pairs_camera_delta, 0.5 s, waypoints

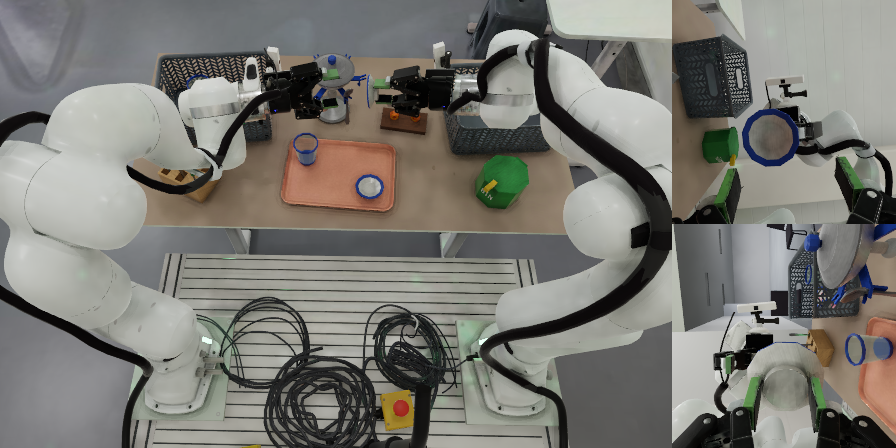R 100 -303 1042, -97 -10 23, 16 46 87, 40. L 6 -307 1025, 98 -16 9, 1 -45 -89, 81. Camera 1047, 1 -45 -89

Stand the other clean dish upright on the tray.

R: position x=-45 y=+4 z=-22 rotation rx=+1.0 ry=-8.2 rz=+5.4 grip=-40 | L: position x=-4 y=-2 z=+0 rotation rx=+0.2 ry=+0.1 rz=-0.3
